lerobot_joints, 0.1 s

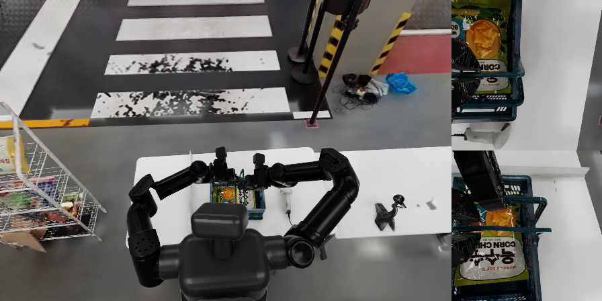R joints 64 -132 -38 -119 -156 3 -29, 421 -129 267, 27 30 -92, -7 -94 -33, 14. L joints -67 22 -78 -90 139 23 64, 461 -89 269, 22 -34 -92, -5 -94 33, 11. Camera -190 -1 1524, 56 -4 -83, -8 -100 -1
{"right_j1.pos": 63.5, "right_j2.pos": -132.3, "right_j3.pos": -38.2, "right_j4.pos": -119.2, "right_j5.pos": -156.2, "right_j6.pos": 2.8, "right_j7.pos": -29.3, "right_grip.pos": 15, "left_j1.pos": -66.6, "left_j2.pos": 21.8, "left_j3.pos": -78.1, "left_j4.pos": -89.6, "left_j5.pos": 139.0, "left_j6.pos": 23.1, "left_j7.pos": 64.0, "left_grip.pos": 11}

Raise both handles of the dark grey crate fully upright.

{"right_j1.pos": 63.9, "right_j2.pos": -132.6, "right_j3.pos": -38.6, "right_j4.pos": -119.5, "right_j5.pos": -156.1, "right_j6.pos": 2.3, "right_j7.pos": -29.1, "right_grip.pos": 14, "left_j1.pos": -66.2, "left_j2.pos": 21.7, "left_j3.pos": -77.9, "left_j4.pos": -89.7, "left_j5.pos": 138.7, "left_j6.pos": 22.4, "left_j7.pos": 63.4, "left_grip.pos": 11}
